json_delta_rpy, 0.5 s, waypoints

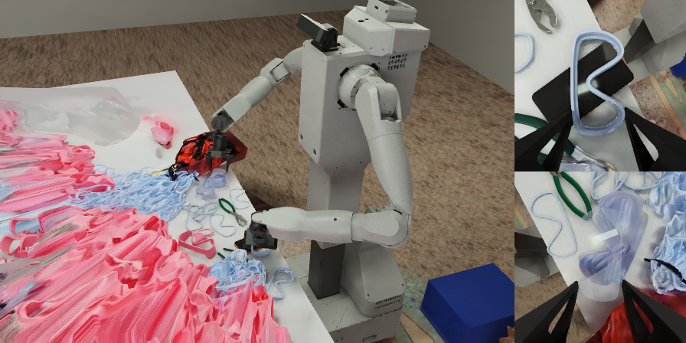R 422 -291 73, 15 33 -93, 91 -41 0, 67. L 396 190 25, -18 -39 -90, -91 42 0, 77. Camera 875 1506 1325, -27 -78 -56, -94 33 0

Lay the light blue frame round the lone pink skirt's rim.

{"right": {"position": {"x": -0.4, "y": 0.2, "z": -0.3}, "rotation": {"roll": 0.0, "pitch": 0.3, "yaw": -0.2}, "grip": 0.69}, "left": {"position": {"x": 0.7, "y": 0.2, "z": 0.9}, "rotation": {"roll": -0.1, "pitch": 0.1, "yaw": 0.0}, "grip": 0.80}}
